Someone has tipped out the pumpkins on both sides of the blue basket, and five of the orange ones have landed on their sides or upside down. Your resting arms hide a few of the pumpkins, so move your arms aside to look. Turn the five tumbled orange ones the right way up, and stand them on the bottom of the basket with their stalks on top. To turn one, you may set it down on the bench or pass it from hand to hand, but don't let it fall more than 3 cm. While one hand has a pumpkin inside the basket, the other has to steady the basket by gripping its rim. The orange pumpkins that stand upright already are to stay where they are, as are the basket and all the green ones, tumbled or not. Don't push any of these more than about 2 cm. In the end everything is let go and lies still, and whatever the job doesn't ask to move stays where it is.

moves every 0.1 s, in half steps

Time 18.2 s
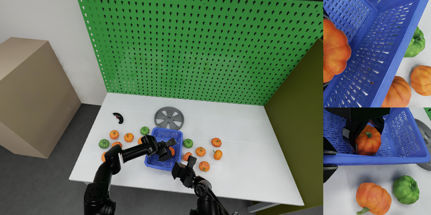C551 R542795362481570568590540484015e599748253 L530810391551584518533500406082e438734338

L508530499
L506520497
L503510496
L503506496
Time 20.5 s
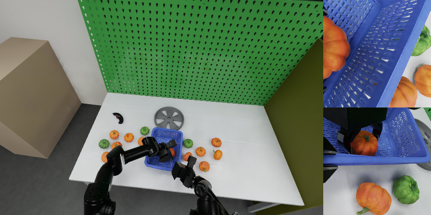C551 R542795362481570568590540484015e599748253 L531813390550585518534500406095e439735338

L488458497
L479430496
L471410493
L469396494
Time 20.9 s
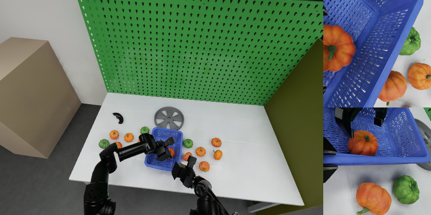C551 R542795362481570568590540484015e599748253 L526800388550585517534499406095e431731339

L469394494
L477418497
L484442502
L492472501
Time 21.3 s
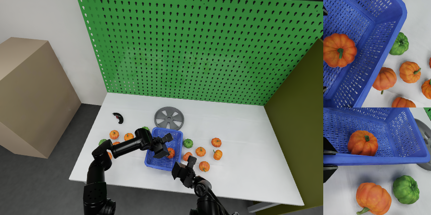C551 R542795362481570568590540484015e599748253 L522786387550585518534500406095e424727341

L498488502
hold
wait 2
R500500500500500500540 L491500507496492499505
R500500500500500500540 L482500516494486497505
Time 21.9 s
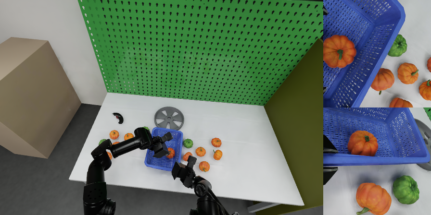C551 R542795362481570568590541484030e599748253 L521785388551584518536498407098e424727340

R502498500500500500540 L462504535487470496500
R502496498500500500540 L447506547481458494500
R511484489500500498540 L431504561477448491500
R518476482500502498540 L424504568474442487500
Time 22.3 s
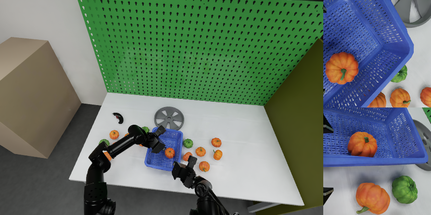C551 R542793361481570569590541484079e600747252 L512784396549584522558487420100e422729339

R546474478503504492528 L418506572472440487500
R568480476504506483515 L420508570470440488500
R601500482505512473505 L424508570472440487500
R618516490506514467500 L430508567474442487500
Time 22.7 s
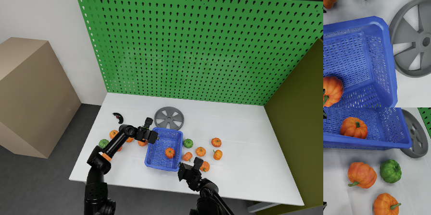C551 R558789359494568573593530480108e606740247 L495785412546585526585467459100e421732337

R632530494508516463500 L448520555479452491500
R638534495509518461500 L465530547483464492500
R626532495508516465500 L493542527489480493500
R610528497507514471500 L508544519494488497500
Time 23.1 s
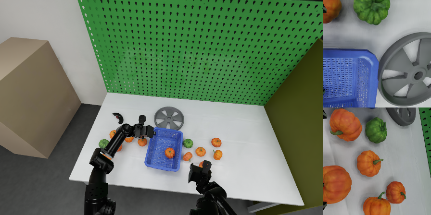C551 R584793359520561577595508469108e609735243 L489791420544585528590459483100e425733337

R578520498504510479500e495502489 L517536508
R554514497502508486500e491506491 L515526504
R524508497501504494500 L508512501
R508506497 L504504500
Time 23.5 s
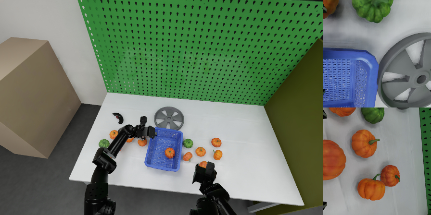C551 R593796359528557577594500465108e608736242 L491795421544586527590459484100e428733338

L502502500
hold
R503512506
R503522510 L504502500
R507540521
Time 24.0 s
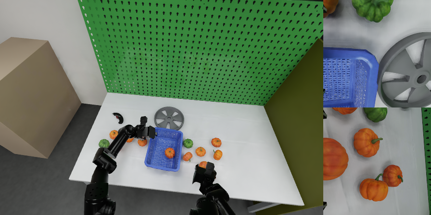C551 R593798359528558576594500465108e607737242 L491795421544586527590459484100e428733338

R508552531 L504500501
R510554533
R508548535
R508534529
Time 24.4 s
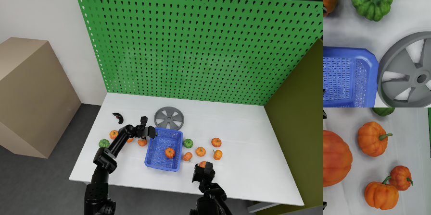C551 R595810364528558576594499466108e602743246 L492795421544586527590459484100e429733338

R505522522
R502508514
R499502508
R499498504
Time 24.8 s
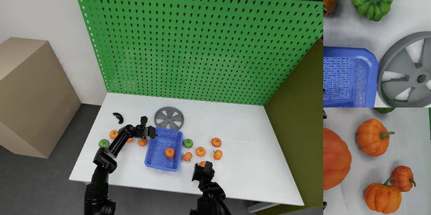C551 R596813366529558577594500465108e601746249 L492795421544586527590459484100e429733338

hold
hold
hold
R500498502500500500460 L500500500500502500460
R500498502500500500460 L500500500500502500460
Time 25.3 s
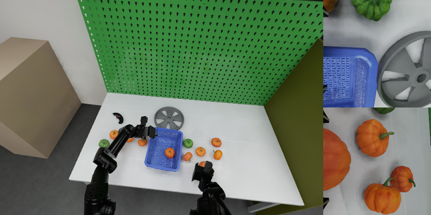C551 R596813366529557577594500465101e601746249 L492795421544586527590459484092e429732338

R500500502500500500460 L498500498500500500460
R500500500500500500460 L500500498500500500460
R500500500500500500460 L500502498500500500460
R500500500500500500460 L498502500500500500460
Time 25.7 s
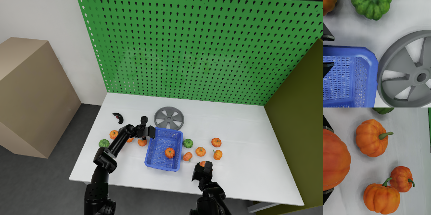C551 R596812367529557577594500465077e601746249 L492795421544586527590459484026e429732338

R500500500500500500460 L498502500500500500468
L498502500500500500482
L498502500500500500486
L498502500500500500486
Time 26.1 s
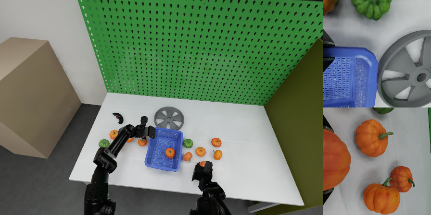C551 R596812367529557577594500465077e601746249 L492795421544585527590459483016e429732338

L498502500500500500486
R500492498
R500484498
R500456496
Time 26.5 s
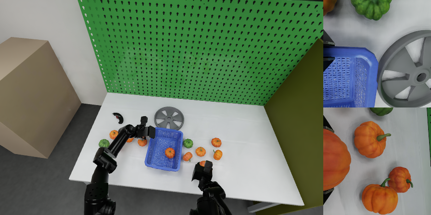C551 R595811367528557577594500465077e601745249 L492795421544585527590459483016e429732338

R499438494502500498490
R486414498513494490490
R475406495522490483490
R456402501537486473490
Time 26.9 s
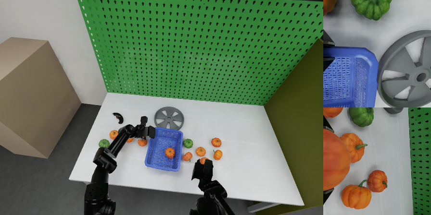C551 R592791367529544585595496469077e605740245 L492795421545585527589459483016e429732338

R445402509546482466490
R433414512552478465490
R434416518556476463490e468532502
R436432518553474459490
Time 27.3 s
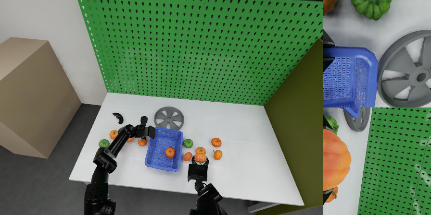C551 R579773370520502598596479481077e602743245 L492795421545585527589459483016e429732338

R438438520553474459490
R442452521553470457490
R443458525551468455490
R445464527549468454490
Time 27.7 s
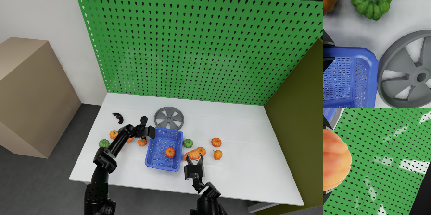C551 R567766372496468595590458490077e598749253 L492795421545585527589459483016e429732338

R447460527551468453490
R449466528548466452490
R449468528544466450490
R449472528544468448490
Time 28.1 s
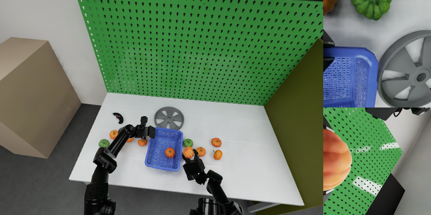C551 R554761375454447572570429492077e597749274 L492795421545585527589459483016e429732338

R451474528544468446490
R451478528542468445490
R451476528542468445490
R451482524539468443490
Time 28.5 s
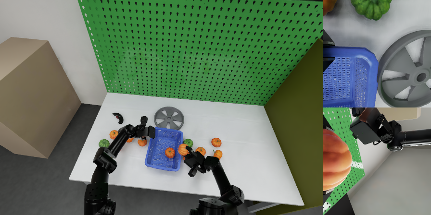C551 R543761378421457543540410483077e598742292 L492795421545585527589459483016e429732338

R453486524537470439490
R457492523537474437490
R456496521537476437490
R456500519535476437490
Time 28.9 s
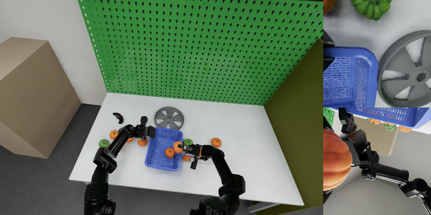C551 R533763381402491519502406465077e600733303 L492795421545585527589459483016e429732338

R456502519534476435490
R456506519532478436490
R456510519532478436490
R456520518530482434490
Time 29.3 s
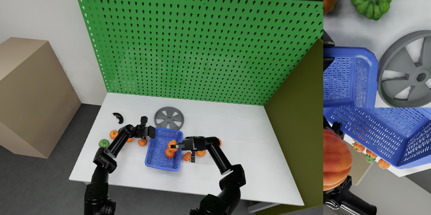C551 R525768384407535508467424444077e600725311 L492795421545585527589459483016e429732338

R452524518530486434490
R452532516530490434490
R449538514530490432490
R449540512528490434490 Le492492503
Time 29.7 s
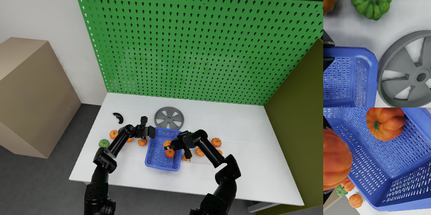C551 R518778388435575515440461430077e593722318 L492795421545585527589458484016e429732338

R445538513526490434490 Le492492503
R445546513523490445490
R443552511519490457490
R457568511511494472490
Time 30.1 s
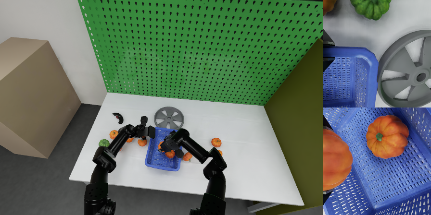C551 R511789391465590525435496424077e578722326 L492795421544585527590459483016e428731339

R463578511504496487490
R473580511
R479580507
R481570506
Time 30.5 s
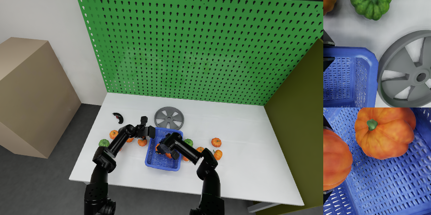C551 R506804395469591527436500424077e570726327 L492795421544585527590459483016e428731339

R482562504
R484546502
R488536499
R492524499
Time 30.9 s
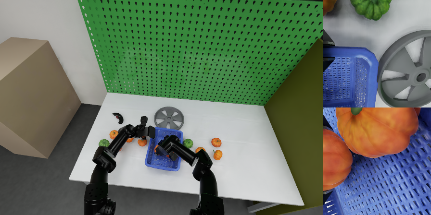C551 R504813396469591527436500423077e564728327 L492795421544585527590459483016e428731339

R494516497
R496508497
R498506496
R499504494
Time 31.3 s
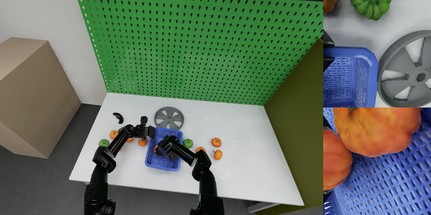C551 R504813396468591527436500423077e563728327 L492795421544585527590459483016e428731339

R499504494
R499506494
R500504496
R500504496e500494504
R500504496
R501504496
R503504496
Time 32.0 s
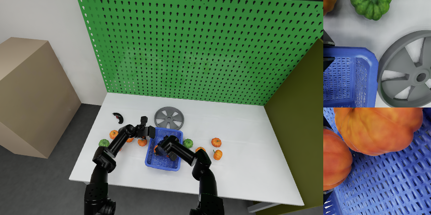C551 R503813396468591527436500423077e563727328 L492795421544585527590459483016e428731339

R503504496
R501504496498500498514
R501504496498500498514
R503504496500500498512
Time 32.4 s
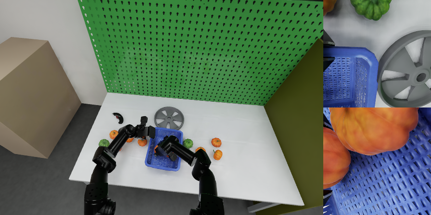C551 R503814395469591526436500423087e563727328 L492795421544585527590459483016e428731339

hold
hold
hold
hold
R502494500
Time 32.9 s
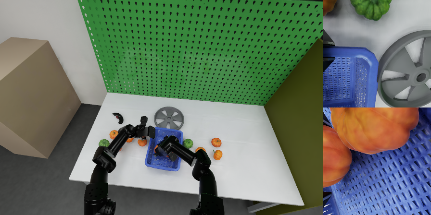C551 R503814395469591526436500423089e564727328 L492795421544585527590459483016e428731339

R502490500
R505468495
R511448493
R519414494
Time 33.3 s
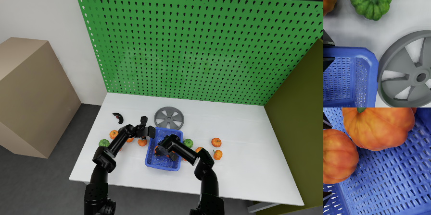C551 R504807393469592525436500423089e568726328 L492795421544585527590459483016e428731339

R527394491500502502500
R531382492499504512500
R537382491496508521500
R547396492492514537500e599476468
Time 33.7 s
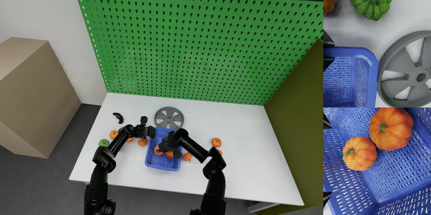C551 R508784389458588524434489426089e581721325 L492795421544585527590459483016e428731339

R549408492490520554500e607486451
R562424494485526560500
R564434492482528565500
R561454487478532563500
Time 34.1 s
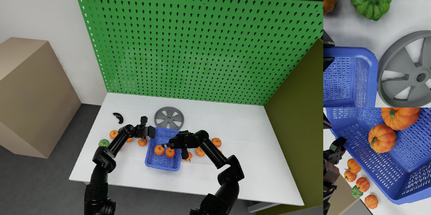C551 R516766389427563526437452440089e599721313 L492795421544585527590459483016e428731339

R559468485475536561500
R554486483473540558500
R552496482469542556500
R550504480466542554500
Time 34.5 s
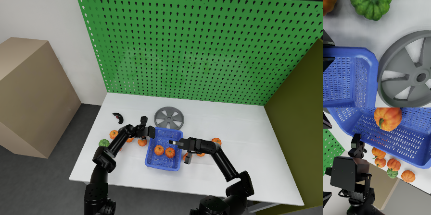C551 R526758387415534540453418468089e608728297 L492795421544585527590459483016e428731339

R550510480464544553500
R548518478460544549500
R548524478457544546500
R546528478455544544500
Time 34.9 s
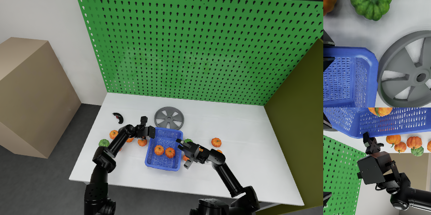C551 R534758386420518558477403498089e611733283 L492795421544585527590459483016e428731339

R543530477455544544500
R541540475451544542500
R541544475449542541500
R541550475446540539500e492516433
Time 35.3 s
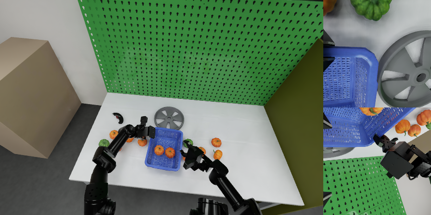C551 R545763384439519577517408536089e612735267 L492795421544585527590459483016e428731339

R541552477446540539500e488516439
R538562477445538541500
R535570476444536539500
R540582479444534539500
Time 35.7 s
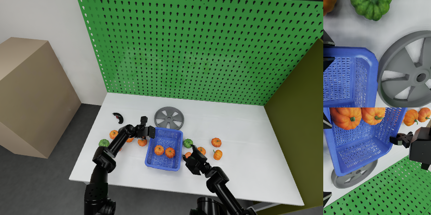C551 R555775381454536581553437557089e610738258 L492795421544585527590459483016e428731339

R538592479443532541500
R538594483446530537500
R533586488454526532500
R523560493467518524500
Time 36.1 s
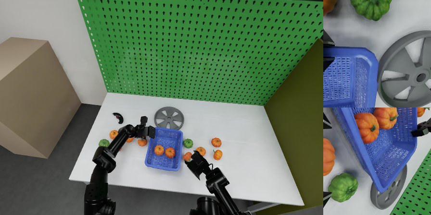C551 R562792378459552575574472561089e606742256 L492795421544585527590459483016e428731339

R516538498478512517500
R506512503493506507500
R500502504
R499496504
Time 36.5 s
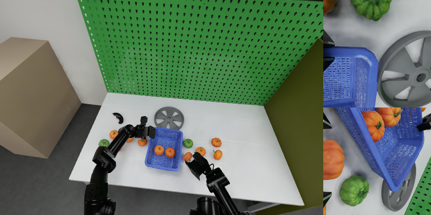C551 R564797377459556572579482559089e605744257 L492795421544585527590459483016e428731339

R498498502
R498498502
R498498502
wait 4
R497510506500500500518
R496520513500500500518
R491540523498500500514
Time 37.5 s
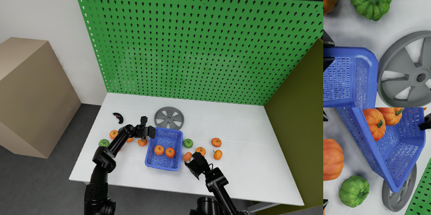C551 R563800379459556572579482559105e603745259 L492795421544585527590459483016e428731339

R488552532
R486556536
R488552536
R489538528
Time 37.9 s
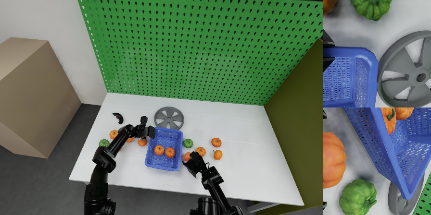C551 R561811385459557571579482559108e597750266 L492795421544585527590459483016e428731339

R492524519
R495508511
R499504504
hold
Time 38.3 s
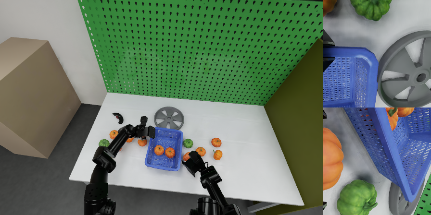C551 R561813387459556572579482559108e595751268 L492795421544585527590459483016e428731339

hold
hold
hold
R500500498500500500460
R500500498500500500460
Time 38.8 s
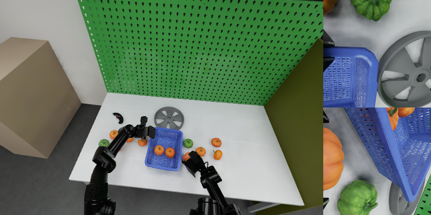C551 R561813387459556572579482559091e595751268 L492795421544585527590459483016e428731339

R500500500500500500460
R500500500500500500460
R500502498500500500460
R500502498500500500460
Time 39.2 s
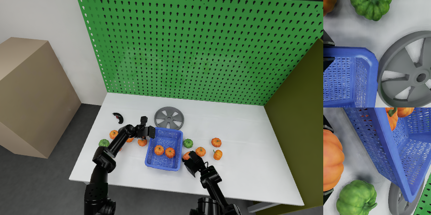C551 R560813387459556572579482559079e595751268 L492795421544585527590459483016e428731339

R500502500500500500460
R500492498
R500484498
R500456496
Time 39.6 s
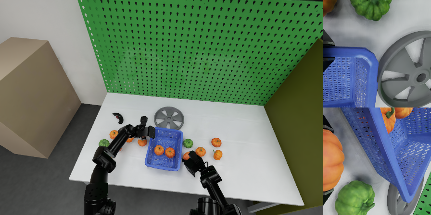C551 R560810386459557571579483559079e596750267 L492795421544585527590459483016e428731339

R501434492
R493404493505492491490
R489392493508484483490
R480372504515472472490
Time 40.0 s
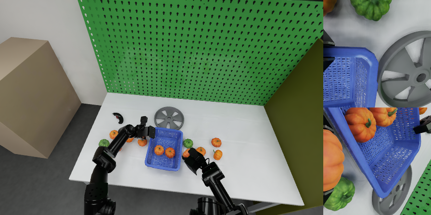C551 R558795385458557570575478563079e602746265 L492795421544585527590459483016e428731339

R476366515517466462490
R469364526521460457490
R468366532523458455490
R468380536524456451490
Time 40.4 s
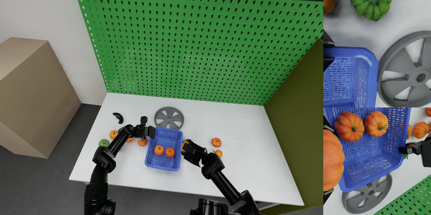C551 R551773386456562564545454576079e611736274 L492795421544585527590459483016e428731339

R465390541528454448490
R463410541530452448490
R461420541530450448490
R461442541528450446490
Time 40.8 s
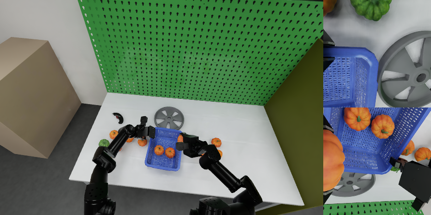C551 R542757392458569559490432573079e613726290 L492795421544585527590459484016e428731339

R457450544528450448490
R455470540526450448490
R453480540526452448490
R452500536526450448490
